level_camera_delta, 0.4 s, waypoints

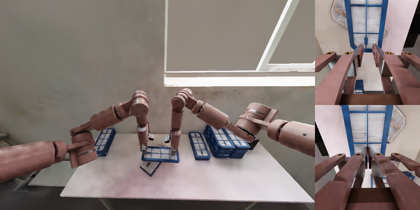R 79 547 368, 0 100 0, 5 0 100, 2. L -76 525 370, -1 100 0, -3 0 -100, 21. Base. Camera 645, -1 53 85, 100 2 0

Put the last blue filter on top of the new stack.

R536499504500538500498 L430466503501500500501 B499501500
